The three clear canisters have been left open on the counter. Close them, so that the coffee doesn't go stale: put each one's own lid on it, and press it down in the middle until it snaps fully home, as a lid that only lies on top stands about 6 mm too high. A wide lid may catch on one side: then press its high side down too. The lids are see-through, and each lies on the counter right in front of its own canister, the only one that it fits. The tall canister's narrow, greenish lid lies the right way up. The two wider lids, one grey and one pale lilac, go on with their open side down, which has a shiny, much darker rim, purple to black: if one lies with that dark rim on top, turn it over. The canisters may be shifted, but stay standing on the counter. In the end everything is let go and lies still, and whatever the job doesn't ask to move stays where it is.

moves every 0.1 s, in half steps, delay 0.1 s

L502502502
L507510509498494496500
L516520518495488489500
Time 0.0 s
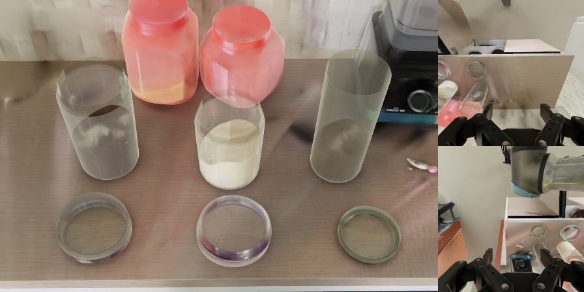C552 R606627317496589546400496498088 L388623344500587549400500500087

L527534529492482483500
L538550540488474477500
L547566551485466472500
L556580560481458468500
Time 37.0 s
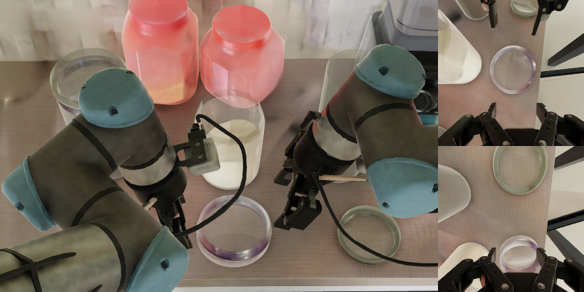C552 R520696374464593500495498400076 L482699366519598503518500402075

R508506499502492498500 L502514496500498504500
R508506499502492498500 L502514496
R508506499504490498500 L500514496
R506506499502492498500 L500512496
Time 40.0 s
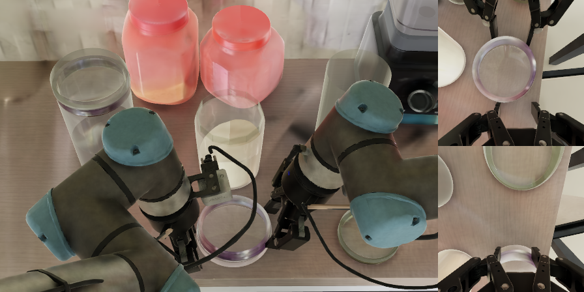C552 R517709371466594499501500400060 L486712363517599503519500402059

R490480501501498510500 L508480499
R490472499500496520500 L509468495500498500500
R488462497499494530500 L509456493500496498500
R490466495499494528500 L509458495
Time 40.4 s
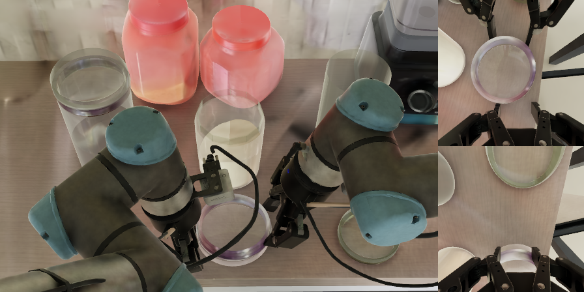C552 R517707372463593499502500400060 L486711363516599503520500402059

R490464495498494534500 L509454493500494498500
R490460495500492538500 L511452493502494498500
R490460495500492540500 L511452493502494498500
R489456495497492544500 L511450491502492498500
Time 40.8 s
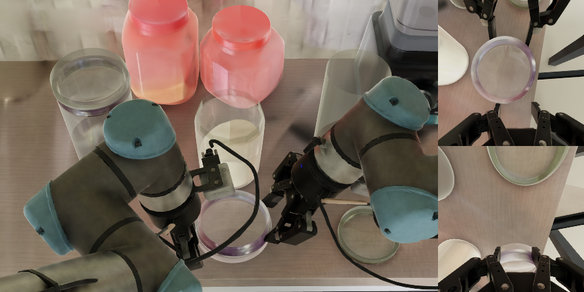C552 R516704371451587498504500400060 L486707362516599503522500402059

R489452495497492546500 L511448491502492498500
R489454495497492544500 L511450491502492498500
R489452495497492546500 L511448491500492496500
R488450497497490548500 L511446491500492496500
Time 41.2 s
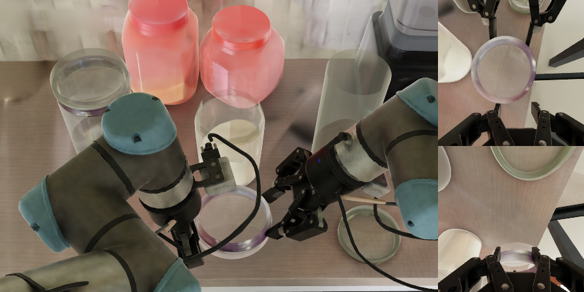C552 R515698371435576494508500400060 L486701360515599504526500403059

R488454497497492544500 L511452493500492496500
R488452497495492548500 L511450493500492496500
R488452499495490550500 L511448493502492496500
R490458499495492544500 L511454495502494498500
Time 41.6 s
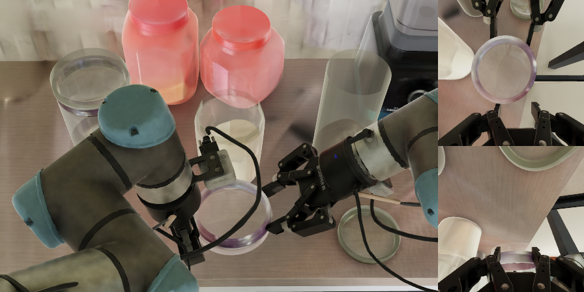C552 R514693370424564491511500401060 L486697359515599504529500404059

R490454501493492546500 L511450495502494498500
R490452499493494549500 L510448497502494498500
R492460499493496542500 L510456499
R492460499493498542500 L510456499
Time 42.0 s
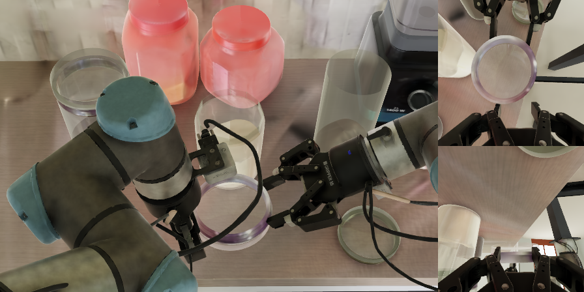C552 R514688370413548487515500401060 L486693358515599505532500405059

R494462499493500544500 L508458501
R494462499493500544500 L508458501
R494464499493500544500 L508458501
R496466502493500542500 L508462501
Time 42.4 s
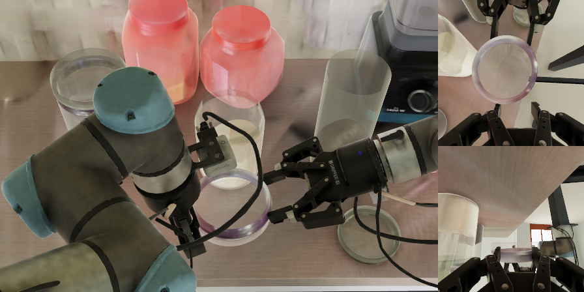C552 R513684370406532485516500401061 L486689358514599505533500406059

R496470502494500540500 L508464501
R498474502494500538500 L508468501
R498476502494500534500 L508470501
R498480502495502532500 L508474501
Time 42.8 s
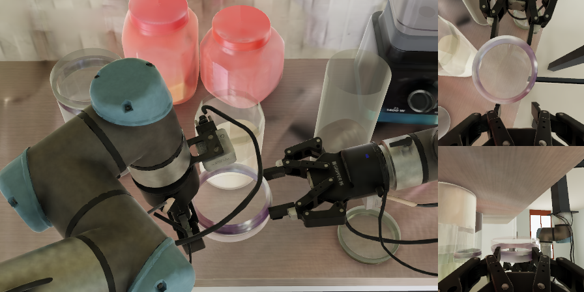C552 R513681370403515484516500401061 L486685358514599505533500406059

R498482502495502530500 L508476501
R498486502496502522500 L510480501
R498490502498502516500 L510484501
R498494502499500508500 L510488501
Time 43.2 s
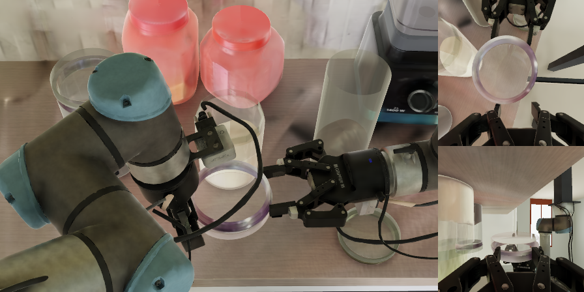C552 R513678370401502484516500401061 L486684358514599505533500406059

R498496502 L510490501
L510490501
L510490501
L510490501
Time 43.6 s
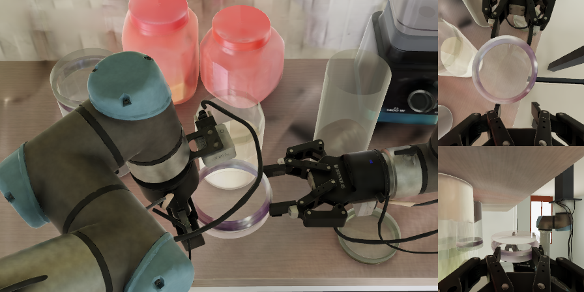C552 R513678370401500484516500401061 L486683358514599505533500406059

L510490501
L508492499
L508492499
L508492499
L508492501
L510492501
L510492501
R498498500480500498500 L510492499
R498498500460500494500 L512492497
R498498500419500487500 L513490493
R498498500385500481500 L513488489
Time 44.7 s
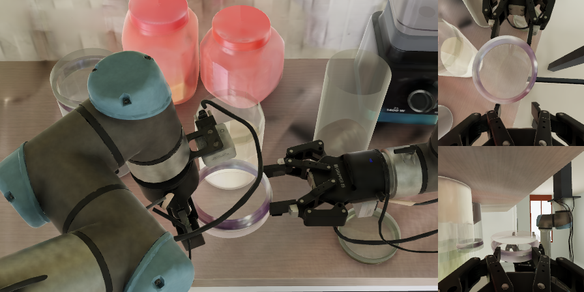C552 R513678370401500484516490402061 L486683358514599506533500406059

R498498500357500478500 L513486487
R498500500342500475500 L514484485
R498500500332500474500 L514482485
R498500500328500473500 L513480487
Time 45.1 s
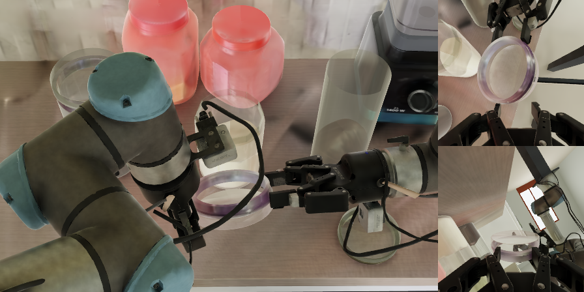C552 R513678370401500484513442420061 L486683357515599506533500406059

R496498500326500473500 L511478491
R496498500326500471500 L511478493
R496498500324500471500 L510476497
R496498500324500471500 L510476501
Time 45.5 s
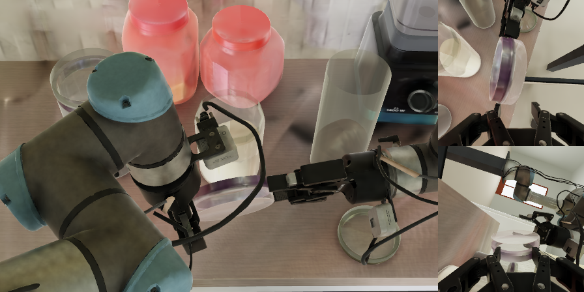C552 R513678370401500484504403477061 L487681356515599505533500406059

R496498500322500471500 L510476503
R496498500318500470500 L507476507
R496498498316500470500 L507478509
R496498498314500472500 L507480511
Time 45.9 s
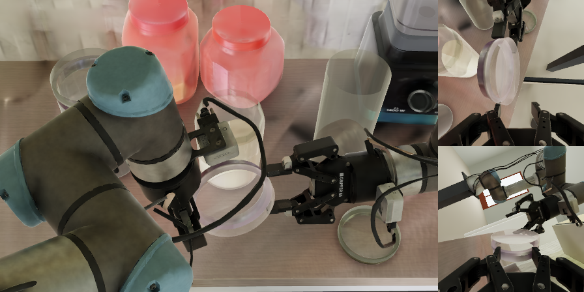C552 R513678370401500484493411545061 L487679356515599505533500406059

R496498498312500471500 L507482513
R496498498310500471500 L506486515
R496496498352502470500 L507488511
R498494500395504468500 L509488509
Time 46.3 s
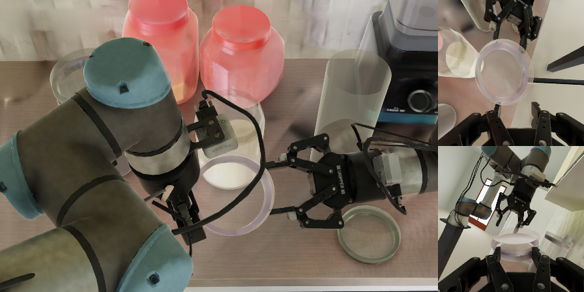C552 R513678370401500484486463592061 L486678357515599506533501406059

R498492500437502467500 L510488505500502496500
R500488500469502466500 L510486501
R500486500490502465500 L510484501501502494500
R500484500500502462500 L510482499501500494500
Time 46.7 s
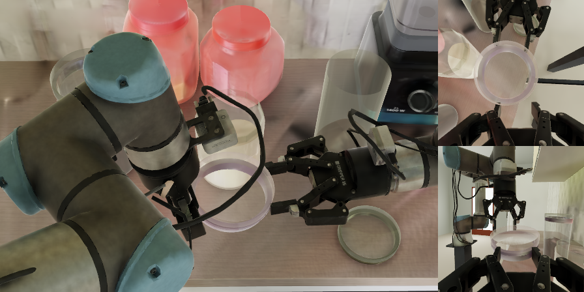C552 R513678370402510484484499599061 L486677358515599506533501406060

R500480500505502456500 L510478499501500492500
R500478500507500452500 L510474499503500492500
R500476502508500447500 L510472501503500492500
R500474502510500443500 L510470503503502492500
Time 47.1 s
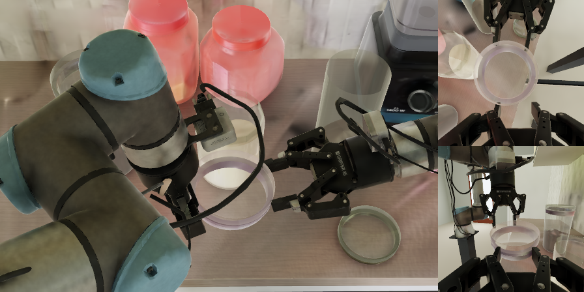C552 R514676370405525484484500599061 L487675358516598506533500406060

R502474502511504439500 L510470505503504492500
R502472502511508437500 L507468507503508492500
R502474504509510437500 L507468511501510490500
R501474506509512437500 L507470513501512490500
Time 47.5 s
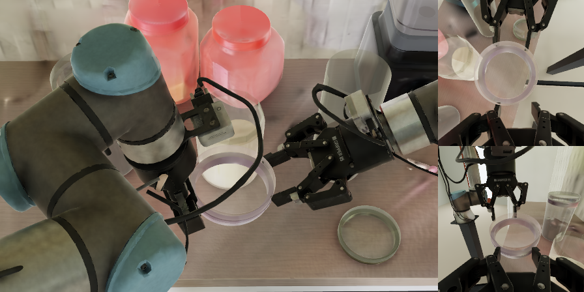C552 R514673371416552487485500599061 L487673359519598507532501405060

R501474508509512437500 L506472517501512490500
R503472512509514437500 L506474521501512492500
R502472516509514435500 L505476525503512492500
R502472520509514435500 L505480529503514492500
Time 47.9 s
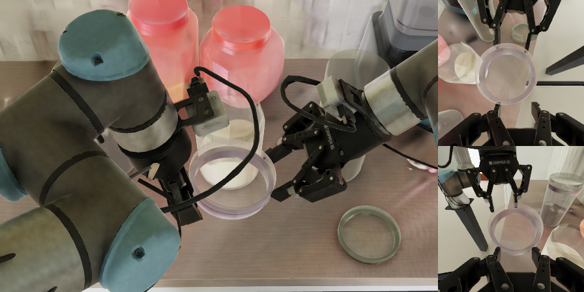C552 R515672371430571491489501599061 L486670361521597507528500404060

R501474526507512436500 L504484535501514492500
R501474532507512436500 L504484541501514492500
R499478528505508452500 L504488533501510494500
R497484532504506464500 L504490535501508494500
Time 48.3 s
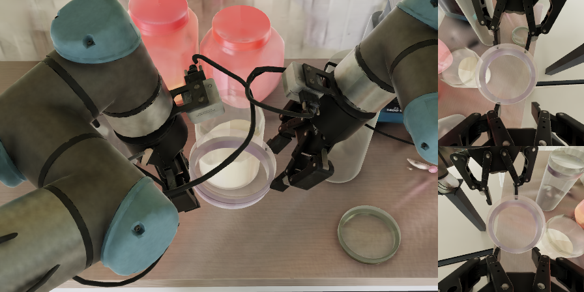C552 R516670374452588496495501600061 L486669365524597506523500403060

R496488534503504474500 L504492537500506496500
R496490540502504482500 L506494541500506496500
R495492544502504484500 L505494543
R495492546502504486500 L505494545
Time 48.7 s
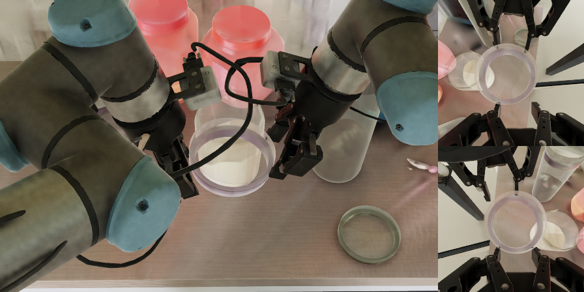C552 R517668379465594499497501600060 L486668370525597506521501402060

R495492546502502486500 L505494547
R495492548502502486500 L505494547498504496500
R494494538501502488500 L506496537
R494494540501502492500 L506496537
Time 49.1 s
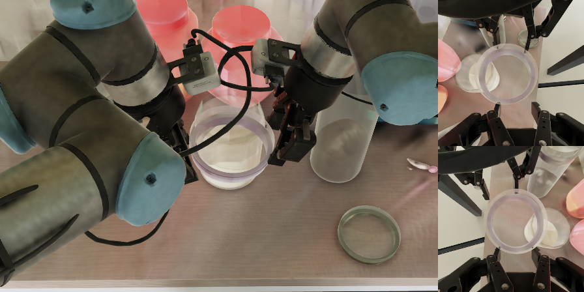C552 R517668383470595499499500600060 L485668375526596506520500402060

R494496540 L506498539
R493496544 L506498541
R493496548 L507498545
R493496548 L507498545
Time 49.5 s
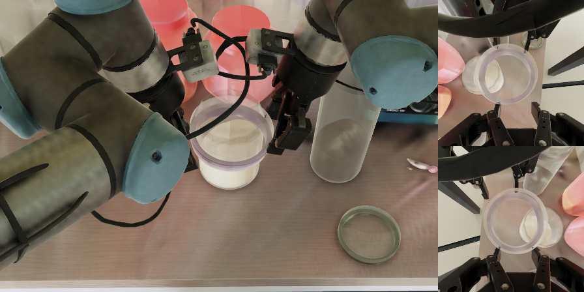C552 R517668388473596500499500600060 L485668380526596505519500402060

R493496548 L507498545
R495496546 L507498543
R493498542 L508498539
R494498540 L508498535
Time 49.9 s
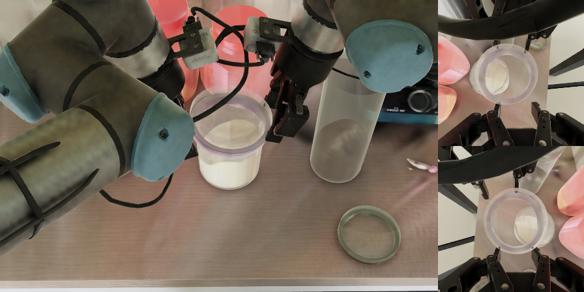C552 R516668394473596500500500600060 L485668386526596505519500402060

R494498536 L506498533
R494496534 L507496529
R495496530 L507496525
R493496527 L508496523
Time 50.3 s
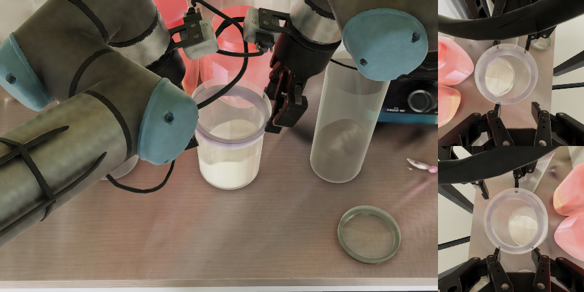C552 R516669398473596500500500600060 L485668390526596505519500402060

R493496523 L508496521
R494496521 L508498519
R494496519 L508498517
R494496517 L508498515
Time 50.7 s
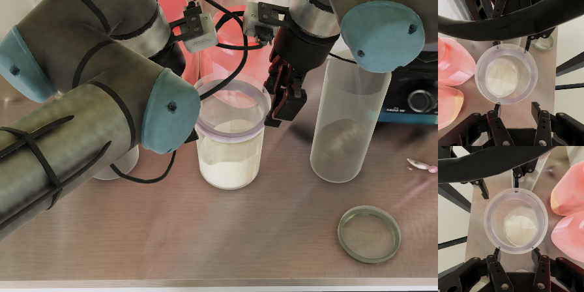C552 R516669401473596500500500600060 L485668393526596505519500402060

R494496515 L509498513
R494496515 L509496511
R495496513 L507496509
R495496513 L507496509
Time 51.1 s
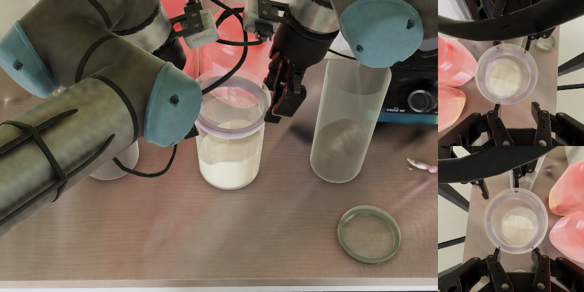C552 R516669403473596500500500600060 L485668395526596505519500402060

R493496511 L507496507
R493496511 L507496507
R493496509 L507498507
R495496510 L507498507
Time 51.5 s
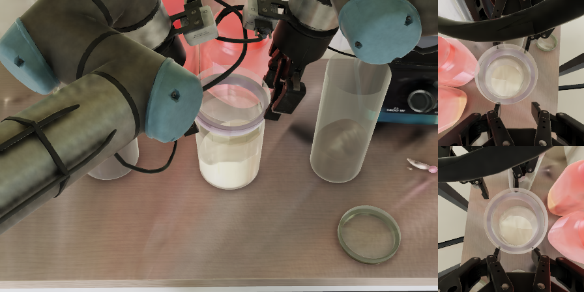C552 R516669404473596500500500600060 L485668396526596505519500402060

R495496510 L507498507
R495496510 L507496507
R495496510 L507496507
R493496509 L508496505
